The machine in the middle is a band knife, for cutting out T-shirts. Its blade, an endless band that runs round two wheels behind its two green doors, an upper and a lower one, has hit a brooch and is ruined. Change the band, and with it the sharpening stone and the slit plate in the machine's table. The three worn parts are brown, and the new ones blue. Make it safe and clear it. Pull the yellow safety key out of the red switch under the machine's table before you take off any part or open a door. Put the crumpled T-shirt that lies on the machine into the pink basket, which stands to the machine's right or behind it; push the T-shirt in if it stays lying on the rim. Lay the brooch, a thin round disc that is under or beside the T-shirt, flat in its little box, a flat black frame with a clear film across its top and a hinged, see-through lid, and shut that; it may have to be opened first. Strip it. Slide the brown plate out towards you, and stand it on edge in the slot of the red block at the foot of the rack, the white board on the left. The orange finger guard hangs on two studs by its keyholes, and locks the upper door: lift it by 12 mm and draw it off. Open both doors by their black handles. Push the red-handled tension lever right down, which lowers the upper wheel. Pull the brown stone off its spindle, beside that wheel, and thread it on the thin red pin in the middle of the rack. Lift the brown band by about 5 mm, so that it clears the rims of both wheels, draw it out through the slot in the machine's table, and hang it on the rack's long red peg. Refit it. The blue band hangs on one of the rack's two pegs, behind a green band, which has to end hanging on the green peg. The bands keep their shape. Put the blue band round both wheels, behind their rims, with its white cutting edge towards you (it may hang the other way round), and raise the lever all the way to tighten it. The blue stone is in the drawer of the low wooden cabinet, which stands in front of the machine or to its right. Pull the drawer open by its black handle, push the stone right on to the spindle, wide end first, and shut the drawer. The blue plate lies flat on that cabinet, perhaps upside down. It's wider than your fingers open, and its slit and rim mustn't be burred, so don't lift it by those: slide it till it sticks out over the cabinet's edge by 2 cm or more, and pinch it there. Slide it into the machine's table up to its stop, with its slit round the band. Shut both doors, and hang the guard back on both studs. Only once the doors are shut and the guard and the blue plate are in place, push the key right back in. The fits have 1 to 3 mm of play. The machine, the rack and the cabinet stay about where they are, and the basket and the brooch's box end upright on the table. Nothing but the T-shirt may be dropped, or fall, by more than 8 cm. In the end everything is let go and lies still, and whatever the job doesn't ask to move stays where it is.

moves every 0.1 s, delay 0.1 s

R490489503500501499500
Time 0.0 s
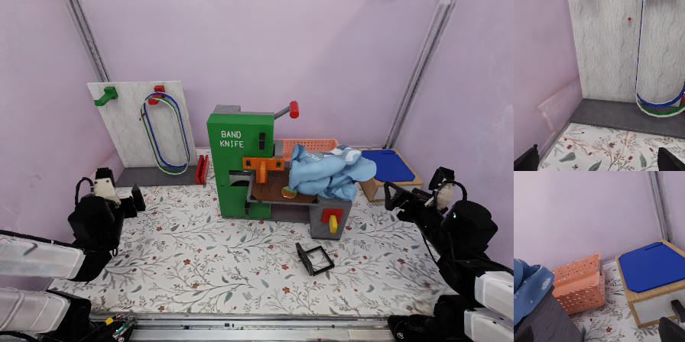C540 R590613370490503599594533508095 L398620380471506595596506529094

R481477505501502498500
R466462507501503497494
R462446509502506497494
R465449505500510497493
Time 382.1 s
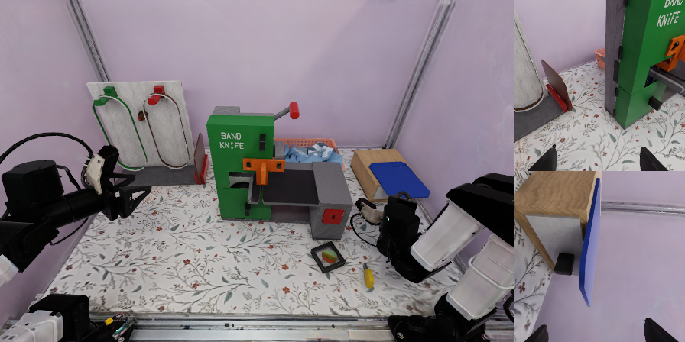C540 R605637374555511583496401515073 L429598359558527577580501440066

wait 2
R501499508
R503499515
R505499521500500500500
R502498527
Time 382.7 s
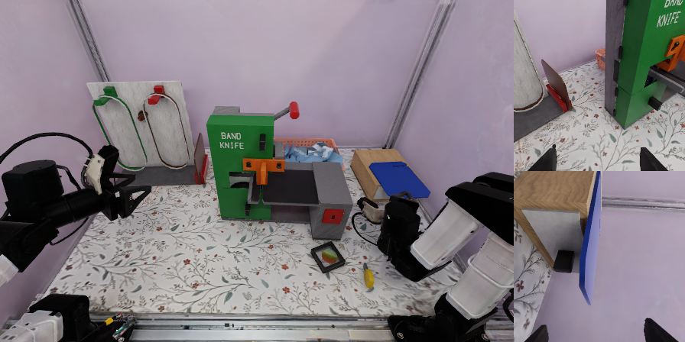C540 R606637374556511582497401515073 L429598359558527577580501440066

R500497528501497500500
R499497528500497499500
R498498527500497499500
R498497525499496498500
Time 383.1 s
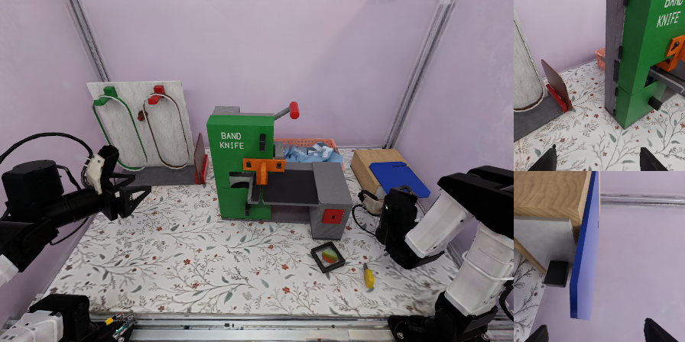C540 R609637381559511580499401514073 L429598359558527577580501440066

R497499519499496498500
R497500516498496498500
R496500515498496498500
R496499515498496498500
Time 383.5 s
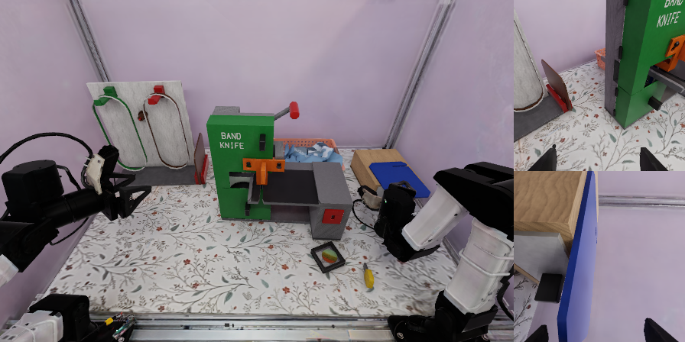C540 R610637386559510580499401513073 L429598359558527577580501440066

R497499515498497498500
R497501515497497498500
R497503515497497498500
R496503513497497498500
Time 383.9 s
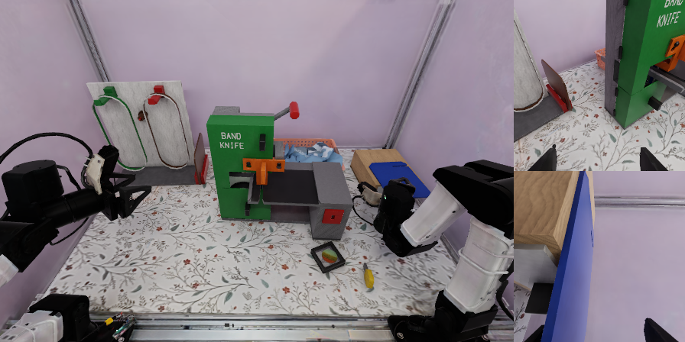C540 R611636389559509580500401512073 L429598359558527577580501440066

R496503509497496498500
R495502507497496498500
R495502506497496498500
R495501506497497497460
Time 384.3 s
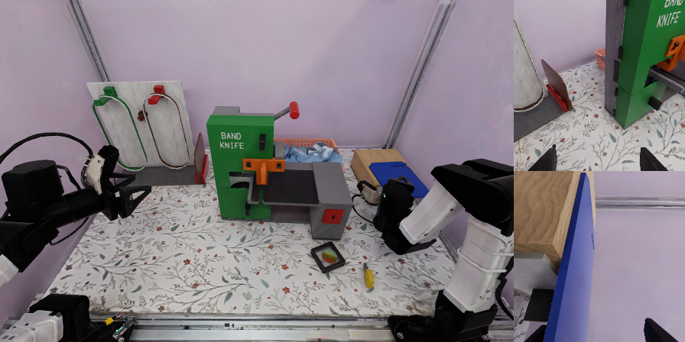C540 R611636390559510580500401512073 L429598359558527577580501440066

R495501506497497497460
R496501505497497498460
R496501504498498499465
R497499503500498499471
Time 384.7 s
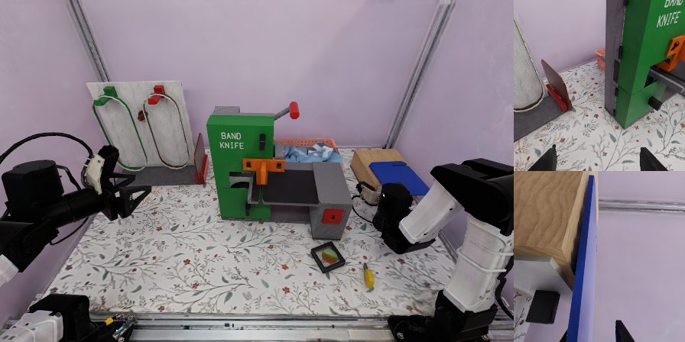C540 R610637391558511581498401515020 L429598359558527577580501440066

R498497502501499500489
hold
hold
hold
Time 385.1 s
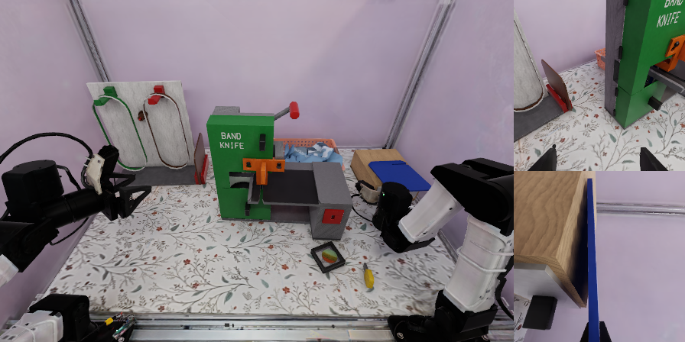C540 R610636392557510581498401514005 L429598359558527577580501440066

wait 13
R500494499
R500486499
R499472499501499500496
R497460499504497500496
R496451500508497502496
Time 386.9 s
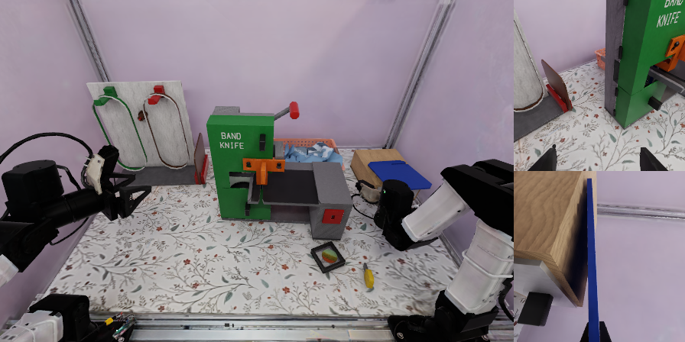C540 R610634391556512582496402517005 L429598359558527577580501440066

R496446501511497503496
R498459502510498503496
R499471504508499503496
R500480506507501503496
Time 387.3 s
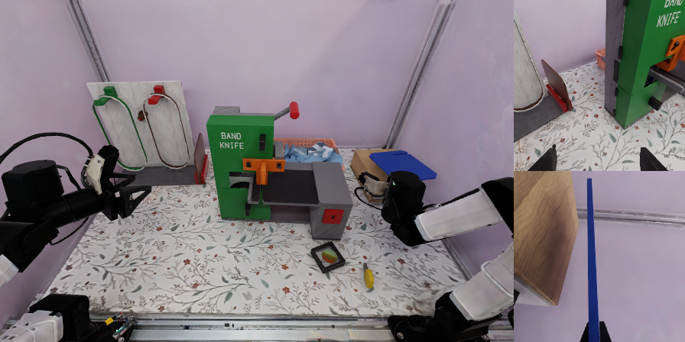C540 R609624390552510585495401515005 L429598359558527577580501440066

R500482506508501503496
R500478506510502504496
R500475507511502504496
R501476506511502504496
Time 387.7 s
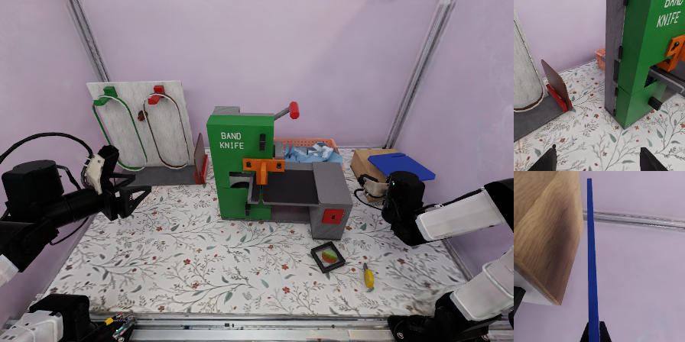C540 R608625390551512585494402518005 L429598359558527577580501440066

R502479505510502504496
R502485501508502504496
R502491499505502503496
R502495499503502502496
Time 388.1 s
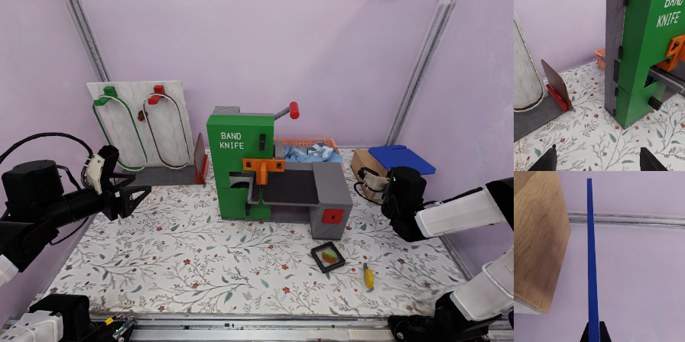C540 R608620392551508586496401511005 L429598359558527577580501440066

R502497499
hold
hold
hold
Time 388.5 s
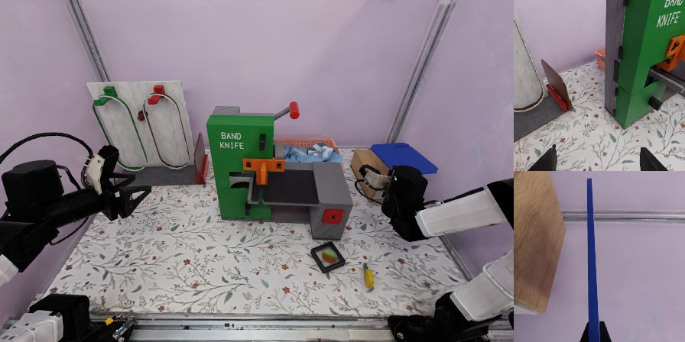C540 R608619392552506585498400508005 L429598359558527577580501440066

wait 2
R487489499501494500496
R475478499503489501496
R463474493504484501496
R454479488503479500496
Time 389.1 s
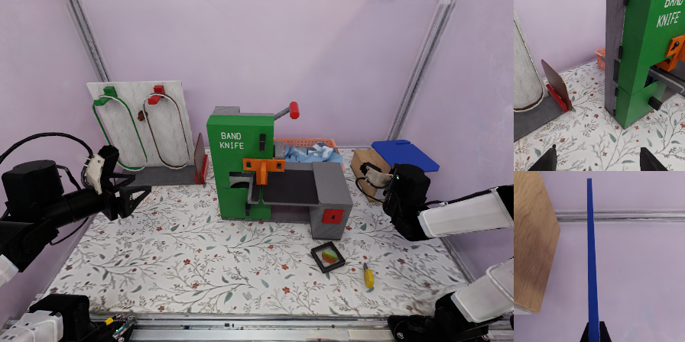C540 R608616391552505585499400506005 L429598359558527577580501440066

R454492487500479499496
R455507482496478497496
R456520477494478495496
R458525477493479494496
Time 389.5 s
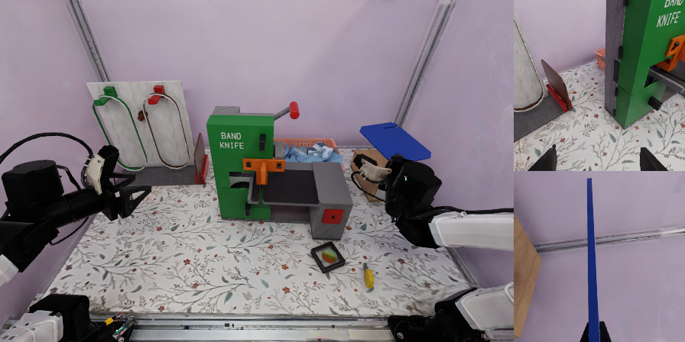C540 R595603387535495593503400493005 L429598359558527577580501440066

R457524475494478494496
R456522474494478493496
R461522475494480493496
R460524474495478492496
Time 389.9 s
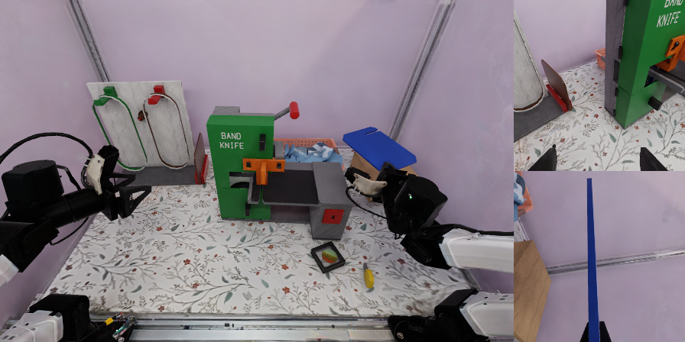C540 R585604380520494598504400493005 L429598359558527577580501440066

R459527474495478492496
R465529479494481491496
R462528478495479492496
R461527476496478492496
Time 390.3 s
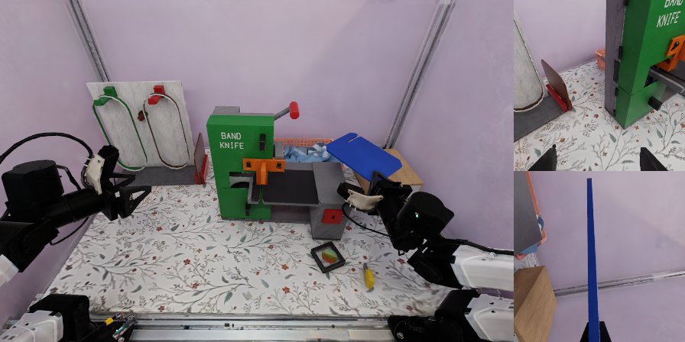C540 R573605372500492600505400492005 L429598359558527577580501440066

R469527480495482492496
R466526478496480492496
R466524477496480493496
R461527473496477492496
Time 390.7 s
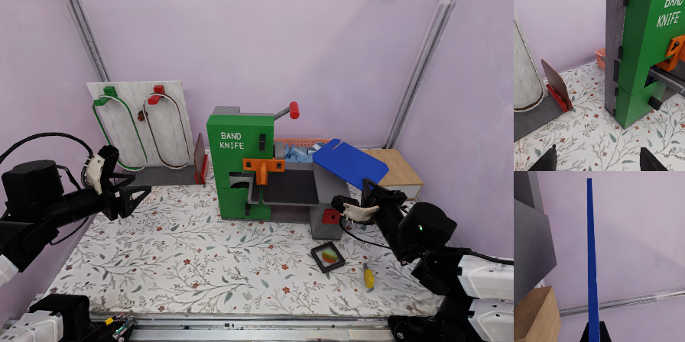C540 R565607367485492598505400492005 L429598359558527577580501440066

R457529470496475492496
R458529471496475491496
R459530470496476491496
R461527470496477492496
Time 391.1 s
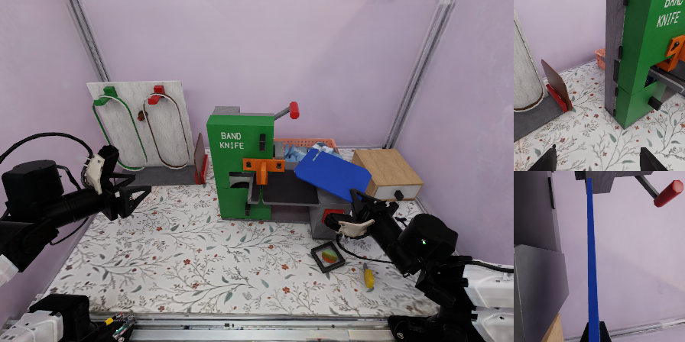C540 R556609360467492594506400493005 L429598359558527577580501440066

R463526471497478493496
R466525472497479493496
R468525472497479493496
R468524471497479493496
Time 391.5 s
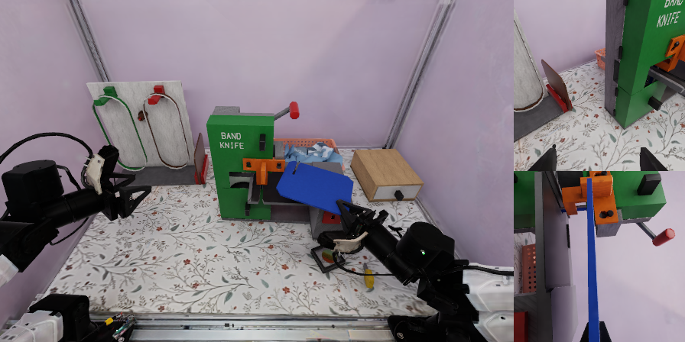C540 R546611353450494586505400495005 L429598359558527577580501440066

R470522472497480493496
R477522478497484494496
R480522480497487494496
R483521482496488494496
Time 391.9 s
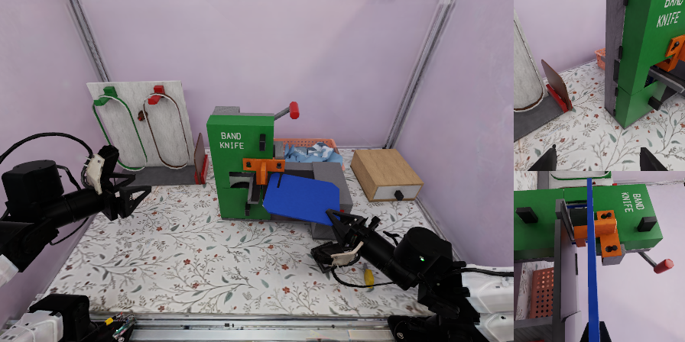C540 R538613346436496577503400497005 L429598359558527577580501440066

R483520482497489494496
R485517484497489495496
R487518486497491495496
R487519488497492495496
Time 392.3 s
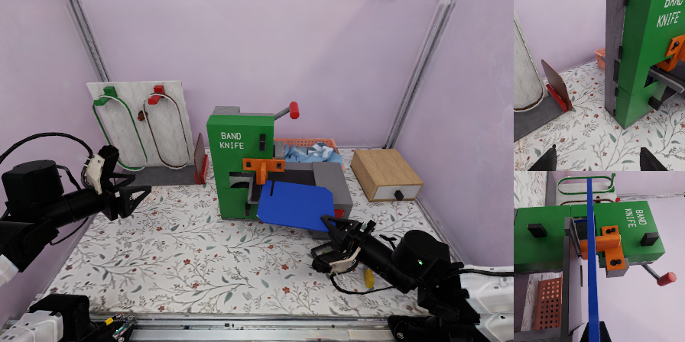C540 R534614343431497572502400498005 L429598359558527577580501440066

R486520489497492495496
R486519491497493496496
R487514491498493497496
R490509492499494499496
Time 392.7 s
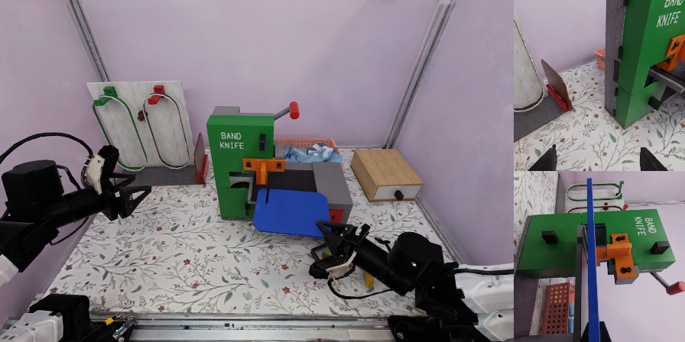C540 R532618342429502570498400500005 L429598359558527577580501440066

R492506492499494500496
R493504493499495500496
R494505493499495499496
R494506493499495499496
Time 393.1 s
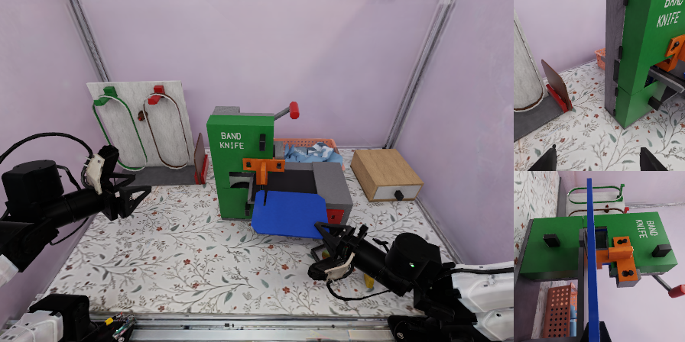C540 R531618341428501569499400501005 L429598359558527577580501440066

R494506493499495499496
R495506494499496499496
R496506496500497499496
R499504498
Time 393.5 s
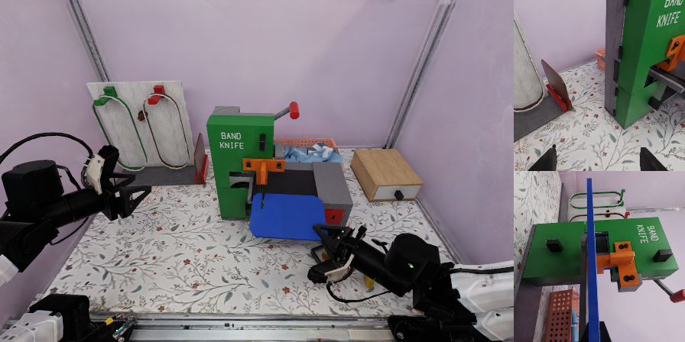C540 R530618340426502567498400501005 L429598359558527577580501440066

R501503499
R502502500
R503502500
R503504500
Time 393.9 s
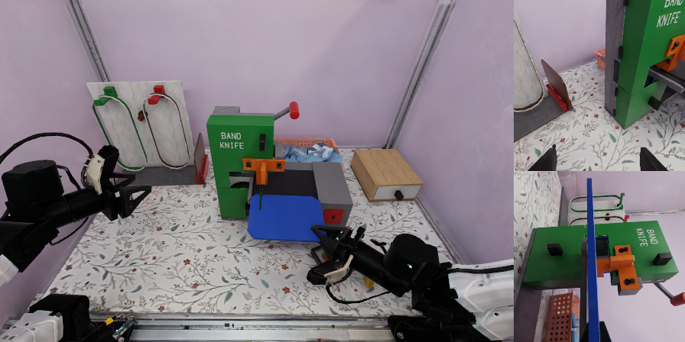C540 R529618339425501566499400501005 L429598359558527577580501440066

R502504500
R502502501
hold
hold
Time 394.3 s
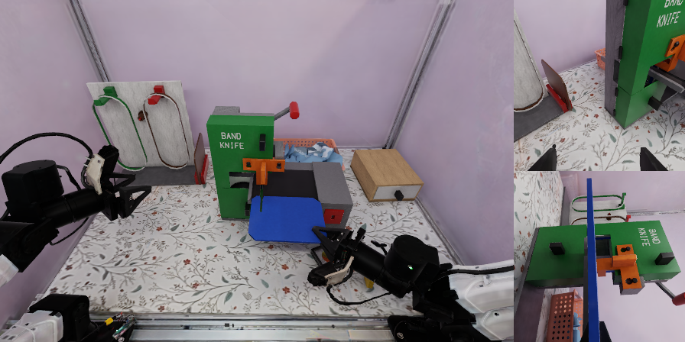C540 R530619339425502566498400501005 L429598359558527577580501440066

hold
R501502502
R501505503
R501507503501501501496
R500509502
R500507502
R500504503
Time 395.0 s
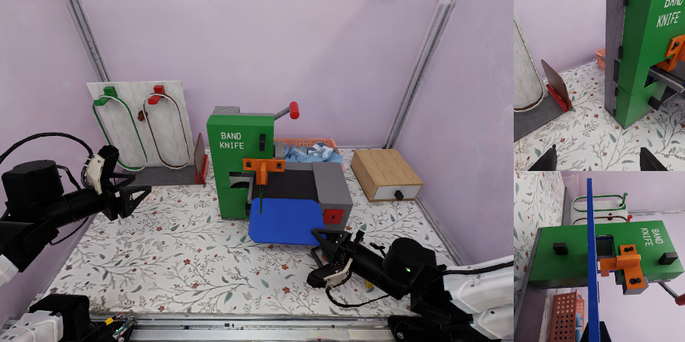C540 R529622339425502566499400501005 L429598359558527577580501440066

R501503503
R501503502
R501503505
R500503507
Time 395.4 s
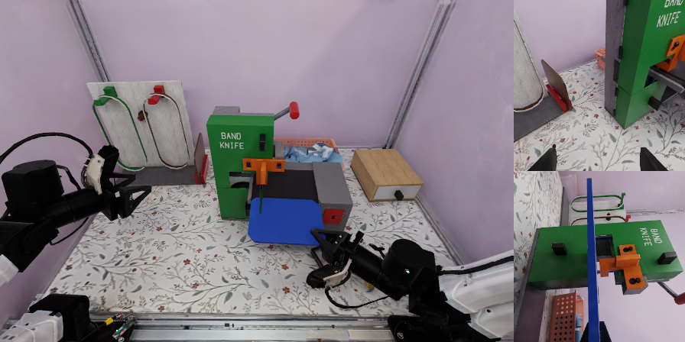C540 R529622339425500566500400500005 L429598359558527577580501440066

R500503510
R499503511
R499502512
R498502512
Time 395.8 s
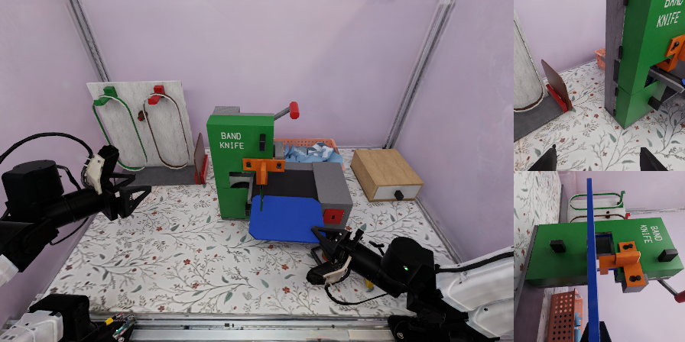C540 R530622341425500566500400500005 L429598359558527577580501440066

R497502511
R497502512500499499496
R497502513
R497501513
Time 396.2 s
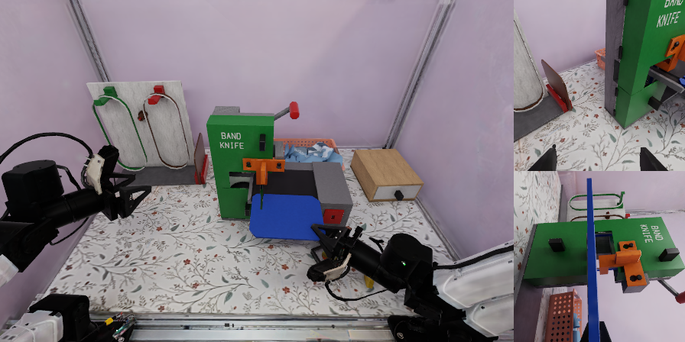C540 R530622343424499565500400499005 L429598359558527577580501440066

R497501511
R497501509
R497501508
R497501507
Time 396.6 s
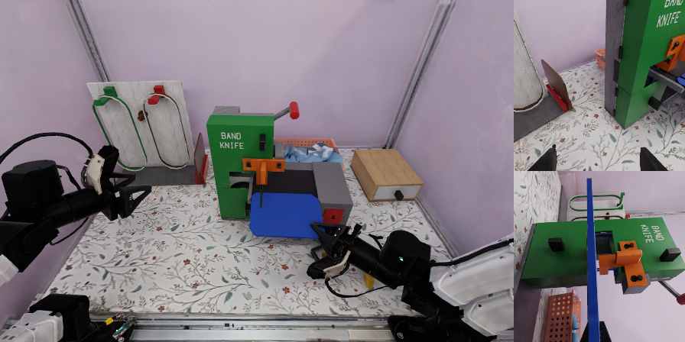C540 R530622345424499564500400498005 L429598359558527577580501440066

R497501507
R497501507
R497501506
R498501504
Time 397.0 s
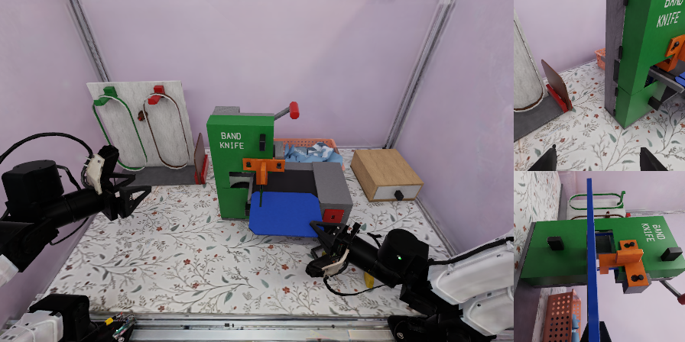C540 R530622346424499565499400498005 L429598359558527577580501440066

hold
hold
hold
hold
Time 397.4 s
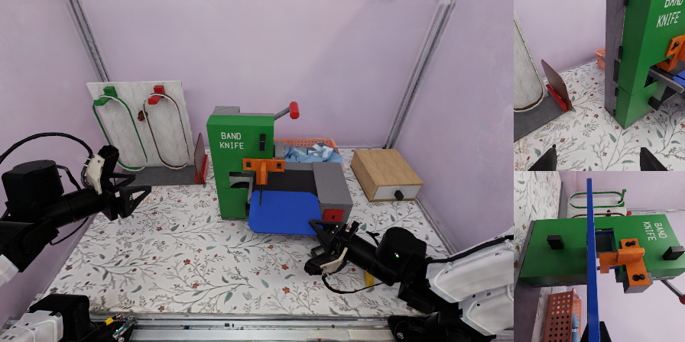C540 R529622347425500566499400499005 L429598359558527577580501440066

R501501506
R501501512
R502501518499501500496
R502502518
R501502516
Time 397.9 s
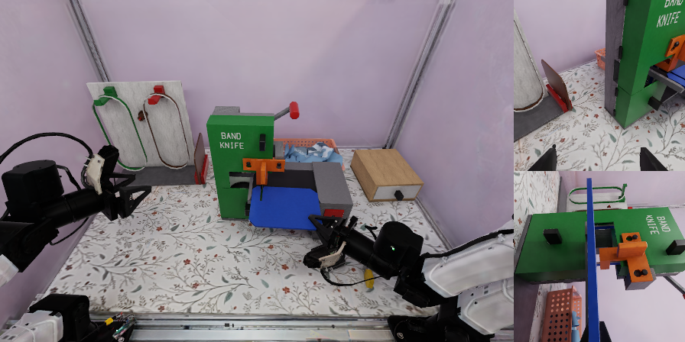C540 R530622351426500567499400500005 L429598359558527577580501440066

R501502513
R501503510
R501503507
R501503506
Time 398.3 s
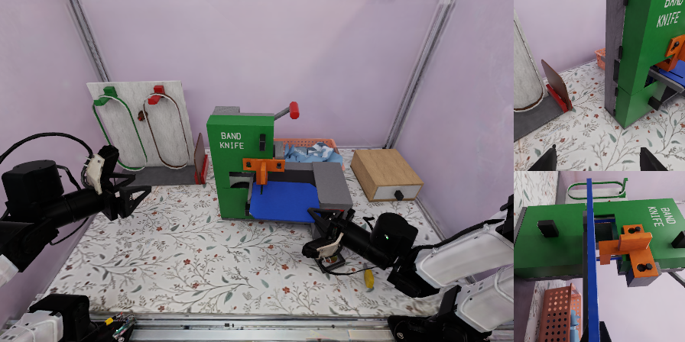C540 R530622356426500567500400500005 L429598359558527577580501440066

R501503505
R501503506
R501503506501499499496
R501503505
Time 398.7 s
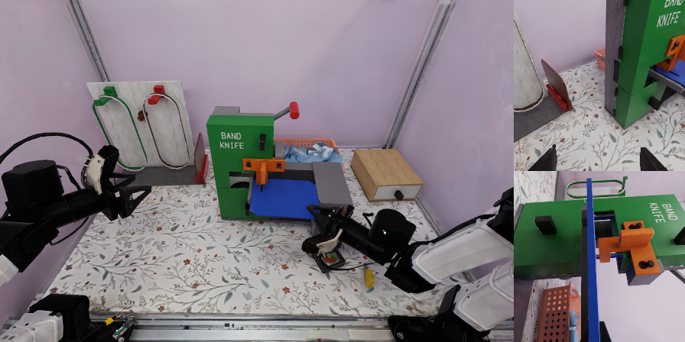C540 R530622359426500567500400500005 L429598359558527577580501440066

R501503502
R501503499
R501503498
R501503498
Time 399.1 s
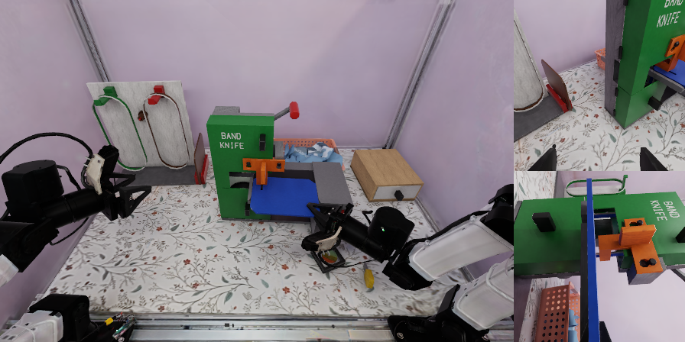C540 R530622360426500567500400500005 L429598359558527577580501440066

R501503498
R501503498
R501502498
R501502498
R501503498
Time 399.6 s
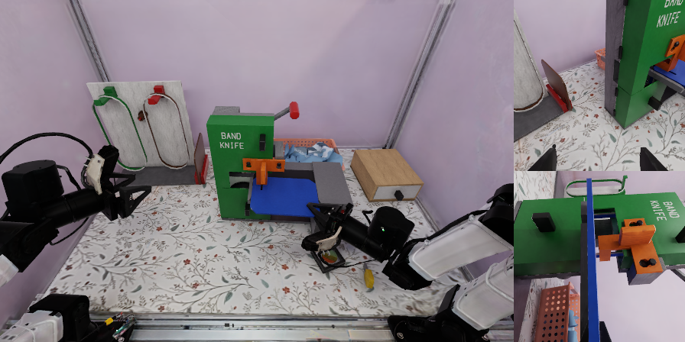C540 R530622360426499567500400499005 L429598359558527577580501440066

R501502498
R501502498
R501502498
R501502498
R501502499499500499522
R501502499499500499522
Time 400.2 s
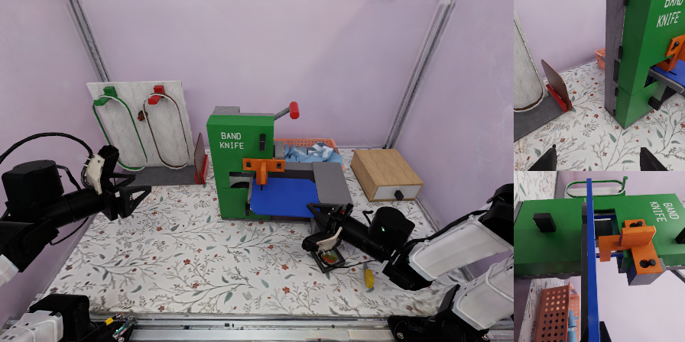C540 R530622360425499566500400499006 L429598359558527577580501440066

R500502499499500499519
hold
hold
hold
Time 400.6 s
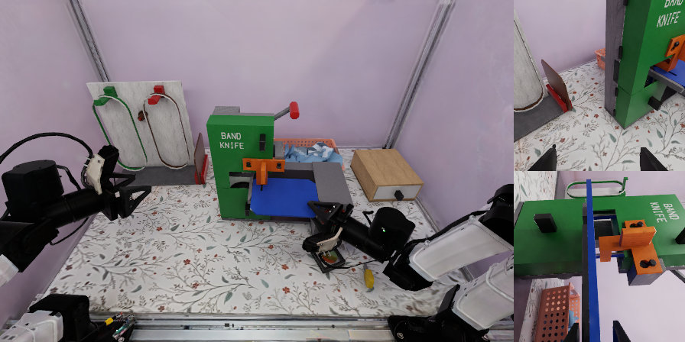C540 R530622360425499566500400499025 L429598359558527577580501440066

hold
R499502494
R498501487
R495500481500501501500
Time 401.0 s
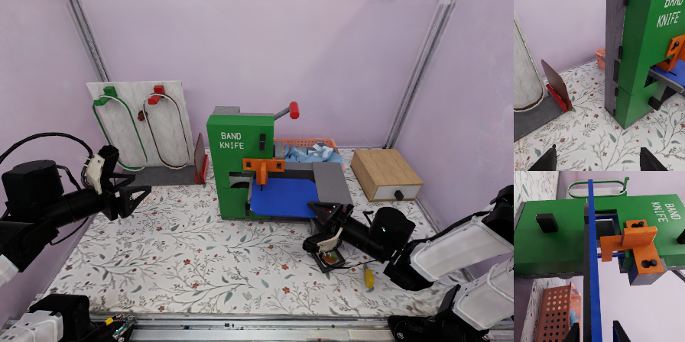C540 R531623359425501566499400500025 L429598359558527577580501440066

R493499478
R493499482
R497498488500504502500
R499496493500505502500
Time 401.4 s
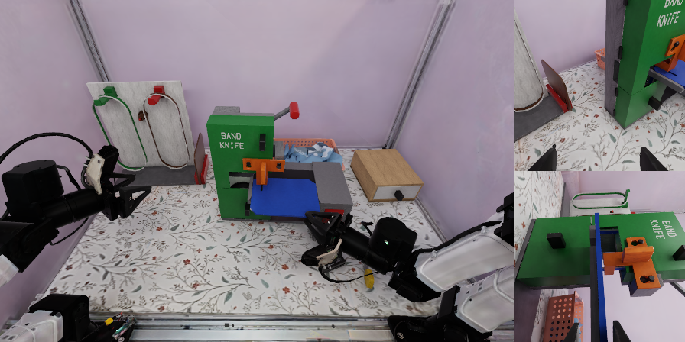C540 R527623351423501564498400500025 L429598359558527577580501440066

R499498495500504501500
R499498495500504501500
R498499494499503501500
R498500494499503501500
